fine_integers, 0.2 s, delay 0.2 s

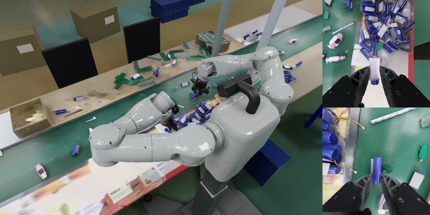R 480 -258 28, 17 3 -98, 97 17 18, 20. L 288 95 127, 8 -30 -95, -99 -11 -5, 20. Camera -264 496 1050, 56 -35 -75, -53 -85 0
47968,-25763,2766,19400,23137,2055,2049,28758,9517,12696,21804,-19713,3925,1984

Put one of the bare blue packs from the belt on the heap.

47978,-25757,2622,19404,23122,2036,0,25841,7661,3723,20747,-20698,2950,0
